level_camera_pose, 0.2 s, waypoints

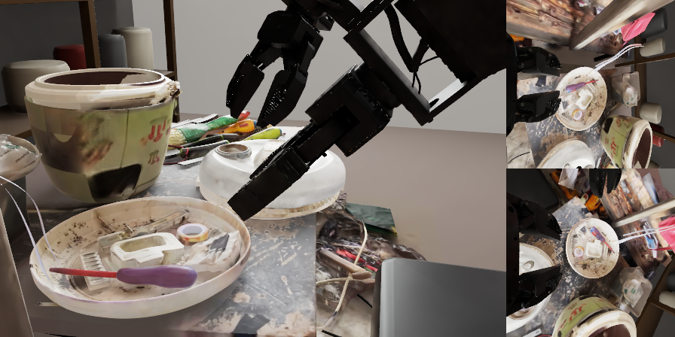R -8 182 689, -46 82 -34, -61 -1 79, 54. L -4 199 451, -67 71 21, 30 0 95, 31. Camera 355, 0 35 94, 100 0 0
R498545422454582466439499579054 L499550363433571521530500595031

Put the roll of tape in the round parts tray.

done
